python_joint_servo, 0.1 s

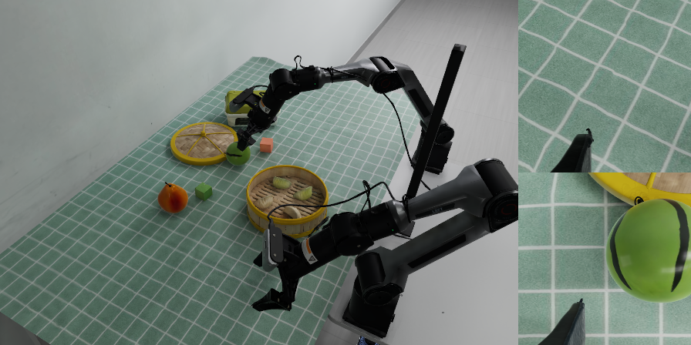R joints 38 131 -120 -17 64 43, 463 -11 109, 42 0 -91, -1 -100 -1, 99. L joints 29 47 -13 -6 14 6, 201 407 103, 63 34 -70, 48 -88 0, 99. Camera -41 859 840, 36 -67 -65, -88 -48 1
right.servo_j([0.655, 2.283, -2.094, -0.293, 1.114, 0.755])
right.gripper.move(0.099)
left.servo_j([0.511, 0.823, -0.230, -0.111, 0.241, 0.109])
left.gripper.move(0.099)

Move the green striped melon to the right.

right.servo_j([0.631, 2.382, -2.149, -0.289, 1.063, 0.741])
right.gripper.move(0.100)
left.gripper.move(0.100)
